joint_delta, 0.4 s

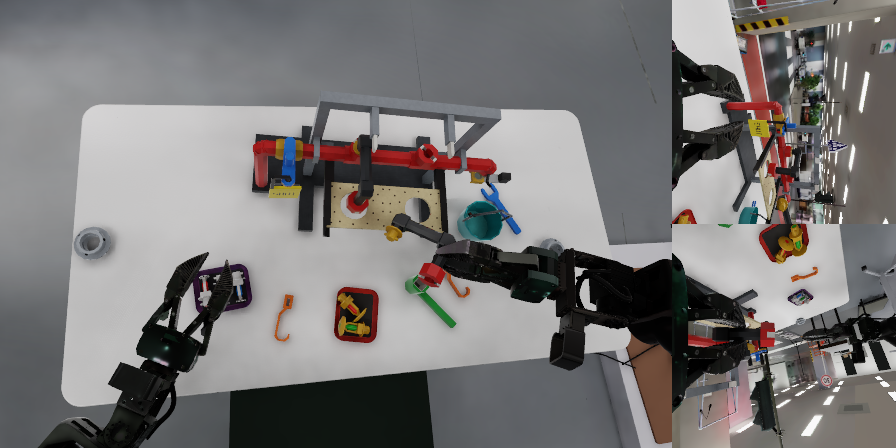R joints -17 -63 34 -106 22 -39 12, 406 -89 237, 32 91 -26, 32 16 94, 18. L joints 26 76 -27 -111 47 -39 13, 420 268 180, 90 -43 -11, -43 -90 -1, 30. Camera 306 191 850, 24 -17 -95, -7 -98 16

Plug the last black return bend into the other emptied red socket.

R433488472441696519524482 L500501500500500500501501
